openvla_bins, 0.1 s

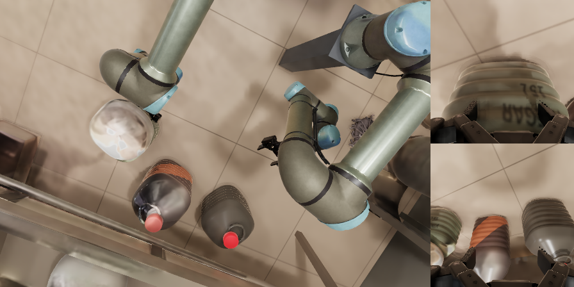R 211 55 1125, -57 27 78, 63 75 20, 88. L -362 -155 1368, -45 20 87, 69 70 19, 87. Camera 1531, 5 22 -97

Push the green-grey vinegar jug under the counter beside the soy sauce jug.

128 128 128 128 128 128 255 127 129 127 128 128 128 253
